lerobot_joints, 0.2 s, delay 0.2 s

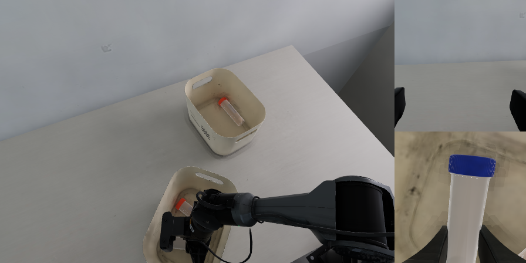R joints 46 113 -64 20 40 -29, 220 -2 31, -7 23 -97, 86 -48 -18, 29. L joints -2 2 -8 0 16 7, 182 295 265, 99 -3 -10, -4 -99 -10, 99. Camera 146 29 754, 44 -25 -86, -49 -87 0
{"right_j1.pos": 46.3, "right_j2.pos": 112.8, "right_j3.pos": -63.6, "right_j4.pos": 20.1, "right_j5.pos": 40.1, "right_j6.pos": -28.5, "right_grip.pos": 29, "left_j1.pos": -2.2, "left_j2.pos": 1.5, "left_j3.pos": -8.0, "left_j4.pos": -0.5, "left_j5.pos": 15.9, "left_j6.pos": 6.7, "left_grip.pos": 100}

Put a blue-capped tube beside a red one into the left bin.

{"right_j1.pos": 46.2, "right_j2.pos": 112.3, "right_j3.pos": -63.5, "right_j4.pos": 20.2, "right_j5.pos": 40.0, "right_j6.pos": -28.7, "right_grip.pos": 0, "left_j1.pos": -2.2, "left_j2.pos": 1.5, "left_j3.pos": -8.0, "left_j4.pos": -0.5, "left_j5.pos": 15.9, "left_j6.pos": 6.7, "left_grip.pos": 100}
